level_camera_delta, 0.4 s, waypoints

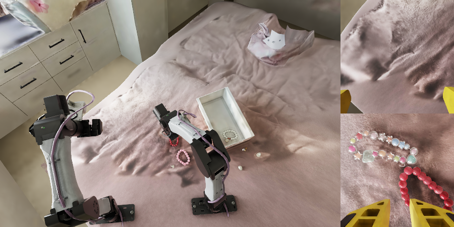R -4 913 477, 8 95 31, 56 22 -80, 20. L -351 673 369, -5 88 48, 100 1 9, 94. Camera 979, -2 84 54, 100 2 0

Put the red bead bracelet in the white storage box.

R509532511493514498499 L500500500
